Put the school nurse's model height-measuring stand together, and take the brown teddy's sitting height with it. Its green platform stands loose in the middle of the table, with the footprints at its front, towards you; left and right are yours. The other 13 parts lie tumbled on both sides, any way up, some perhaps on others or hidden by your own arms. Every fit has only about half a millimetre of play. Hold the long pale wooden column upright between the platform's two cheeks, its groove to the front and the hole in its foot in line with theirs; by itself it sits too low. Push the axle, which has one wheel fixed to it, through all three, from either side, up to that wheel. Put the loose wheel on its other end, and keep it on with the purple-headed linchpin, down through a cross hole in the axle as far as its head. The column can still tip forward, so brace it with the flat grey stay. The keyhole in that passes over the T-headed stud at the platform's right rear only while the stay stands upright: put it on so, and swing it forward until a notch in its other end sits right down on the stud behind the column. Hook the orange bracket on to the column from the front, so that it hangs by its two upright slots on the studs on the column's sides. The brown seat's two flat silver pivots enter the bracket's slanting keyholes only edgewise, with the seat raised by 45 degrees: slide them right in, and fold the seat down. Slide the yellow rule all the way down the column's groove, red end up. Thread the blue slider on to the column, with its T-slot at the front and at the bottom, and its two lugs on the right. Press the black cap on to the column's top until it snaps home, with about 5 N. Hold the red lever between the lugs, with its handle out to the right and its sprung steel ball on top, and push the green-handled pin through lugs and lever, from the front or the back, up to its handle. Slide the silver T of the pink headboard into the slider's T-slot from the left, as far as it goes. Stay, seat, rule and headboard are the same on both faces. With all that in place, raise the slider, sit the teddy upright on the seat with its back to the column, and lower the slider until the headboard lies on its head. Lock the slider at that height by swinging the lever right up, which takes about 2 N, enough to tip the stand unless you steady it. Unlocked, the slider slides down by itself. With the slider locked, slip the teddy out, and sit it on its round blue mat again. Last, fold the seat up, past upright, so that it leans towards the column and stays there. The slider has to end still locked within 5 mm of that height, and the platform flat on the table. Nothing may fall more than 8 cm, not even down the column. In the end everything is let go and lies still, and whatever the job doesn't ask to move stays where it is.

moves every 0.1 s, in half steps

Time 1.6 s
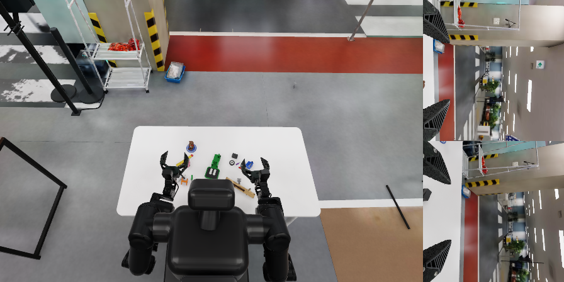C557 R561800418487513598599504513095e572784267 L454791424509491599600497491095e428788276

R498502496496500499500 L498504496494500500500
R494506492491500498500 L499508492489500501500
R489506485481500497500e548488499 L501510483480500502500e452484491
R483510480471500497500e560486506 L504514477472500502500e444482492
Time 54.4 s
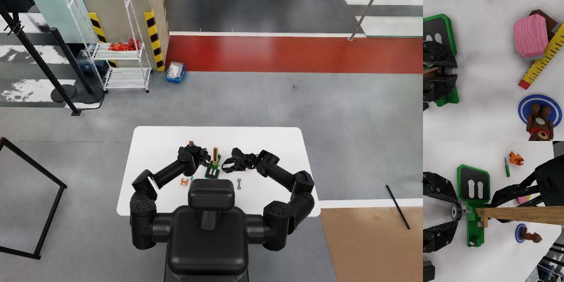C557 R522844420432571520529500596035e603754341 L501844426533592519527471592014e426769348

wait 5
R497500500
R496500502
R493500502
R495500503
R496498502
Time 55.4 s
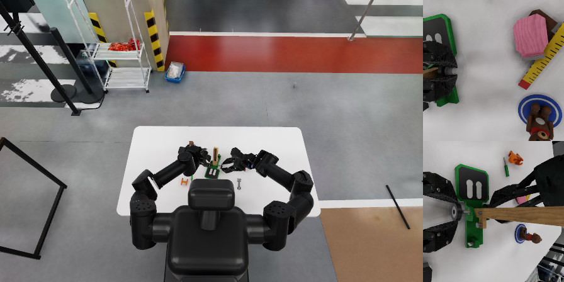C557 R520844420432571520529500596035e602754342 L501844426533592519527471592014e426769348

R492498504
R488498505
R488498505
R491500505
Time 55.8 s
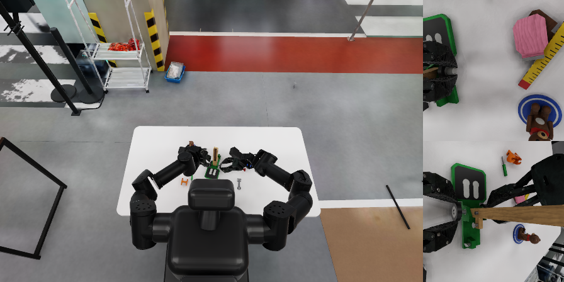C557 R519844420432571520529500596035e601755342 L501844426533592519527471592014e426769348

R488500505
R492498504
R492498504
R488500505
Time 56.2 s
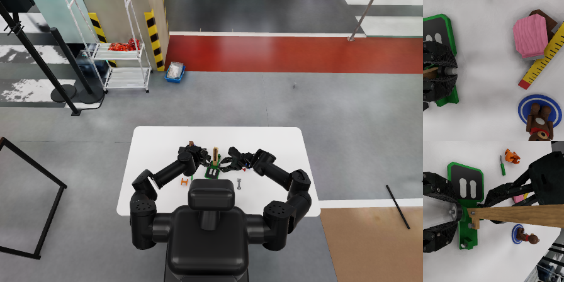C557 R516844421432571520529500596035e600755343 L501844426533592519527471592014e426769348

R489500504
R496498502
hold
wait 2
R499500502500500500514 L500500500500500500514
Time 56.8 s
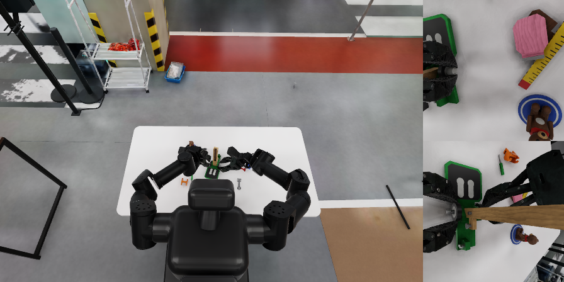C557 R516844421432571520529500596035e599755344 L501844426533592519527471592014e426769348

R499500502500500500509 L500500500500500500509
R500500500500500500507 L500500500500500500507
hold
hold
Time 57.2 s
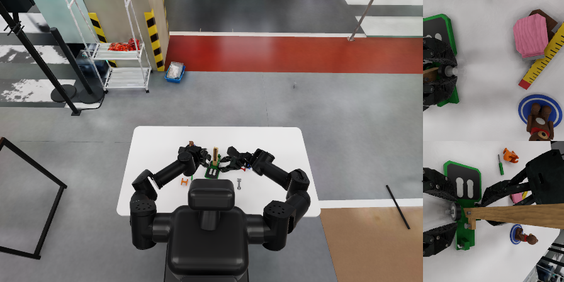C557 R515843421432571520529500596042e600755344 L501844426533592519527471592021e426768348

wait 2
R510492498 L494490500
R519482495 L489480501
R528474495506498500500 L476468506
R532472493510494498500 L471460510
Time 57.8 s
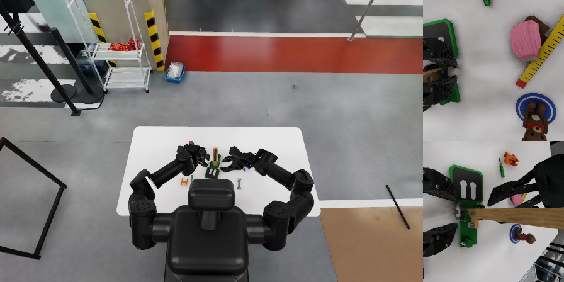C557 R519840420432571521528498596042e603753342 L498840426533593518527472592021e423768348

R525482495519490495500 L459478518
R517494496526486493500 L451496524
R512502492529484493500 L455508522
R514502493529482493500 L467506517
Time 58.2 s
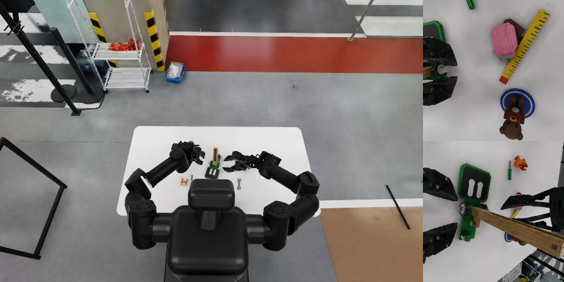C557 R522838421433568528518478596042e608751339 L491839429534592519527472592021e419766348

R515498497526478491472 L485502508
R517496501526478491473 L491500505
R517496504523476488478 L496498505
R518500500520476483491 L496498505
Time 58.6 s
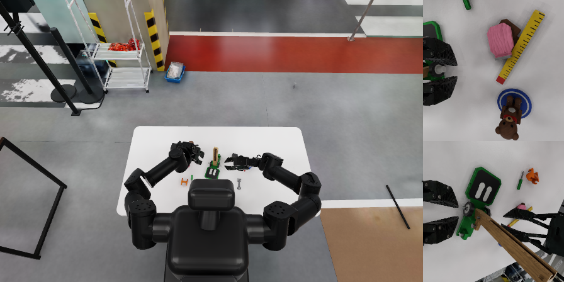C557 R525837421433569529499460592017e609750338 L490839429533592519527472592021e419766348

R516496500518476479500 L496498505
R513494497515474476500 L496498505
R508494499509476474500 L497500503
R507492501508480472500
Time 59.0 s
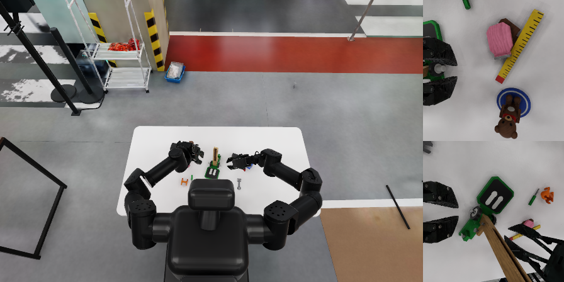C557 R529837420441576526479454586016e610747340 L490839430533592519527471592021e419766348

R504492501507482470500
R503492500504482467500
R504492501503484466500e486492520
R505490504503488466500e483496520
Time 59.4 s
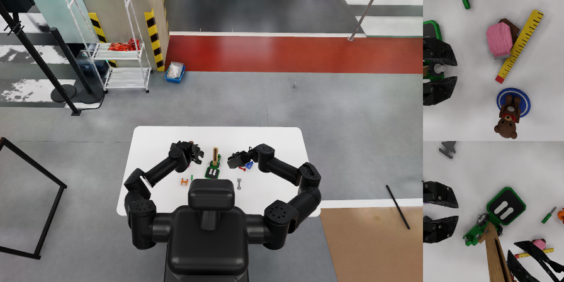C557 R532836421461590522456461581016e607743345 L490839430533592519527471592021e419766348

R503490503503492466500
R500488503503492466500
R501492498503494466500
R504492501504496464500
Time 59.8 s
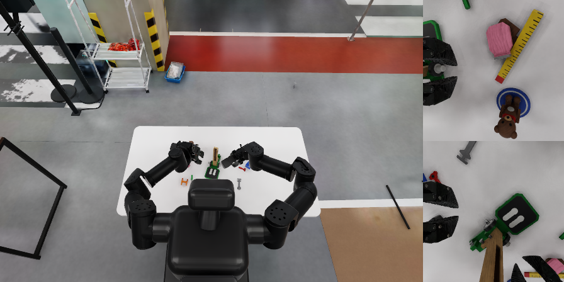C557 R535834422485596523445473579016e602741350 L490839430533592519527471592021e419766348

R503494500502498463500
R503494500501500464500
R503494500503502466500
R506494502504504464500
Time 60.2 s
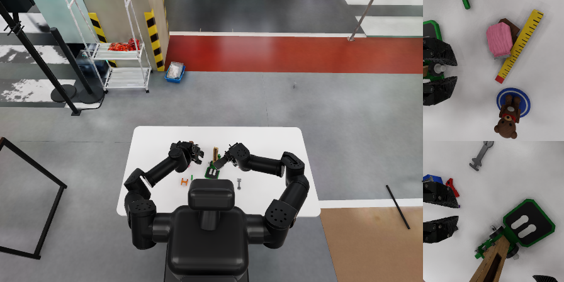C557 R538833422511596524442487580016e593740357 L490839430533592519527471592021e419766348

R506494502504506464500
R506494502504508464500
R506500502506508468500
R506504505506508471500
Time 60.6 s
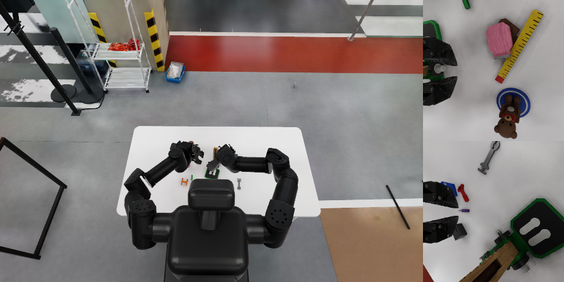C557 R541833422535590526445498584016e581740362 L490839430533592519527471592021e419766348

R509516505504506483500
R505520507504502493500
R510522503
R506520502500500497500
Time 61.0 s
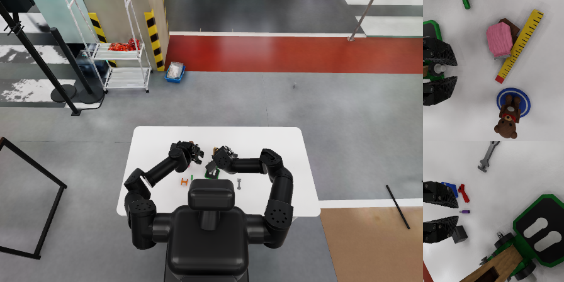C557 R543836423541587526447499585016e576742363 L490839430533592519527471592021e419766348

R504518501500500497500
R500510500
R500510500
R500512503e496518492
